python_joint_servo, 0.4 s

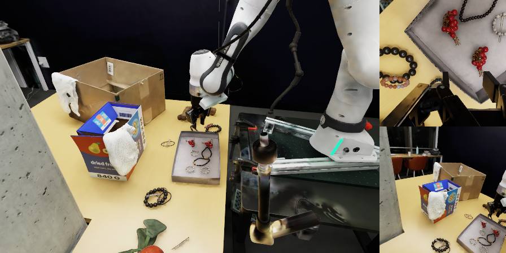R joints -6 32 -3 -126 3 159 26, 540 -87 104, 0 0 -100, 60 80 0, 48. Camera 404 752 683, 17 -80 -57, -98 -21 0
arm.servo_j([-0.101, 0.561, -0.056, -2.199, 0.057, 2.771, 0.446])
arm.gripper.move(0.048)

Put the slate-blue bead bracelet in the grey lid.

arm.servo_j([-0.151, 0.708, -0.115, -1.995, 0.153, 2.698, 0.607])
